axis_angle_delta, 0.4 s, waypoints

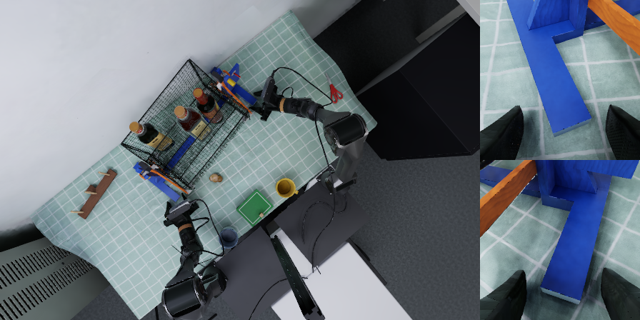R 433 -262 18, 66 43 -62, 54 -84 -2, 57. L 317 229 22, 77 -10 -63, -14 -99 -1, 60. Camera 252 -44 1085, 3 -2 -100, -63 -78 0

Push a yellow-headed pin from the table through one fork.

right position: 0.9 0.2 -0.2; rotation: -0.71 -0.70 0.09 1.2; gripper: 5.4
left position: 1.2 -0.2 -0.1; rotation: -0.58 -0.81 0.03 1.2; gripper: 5.6
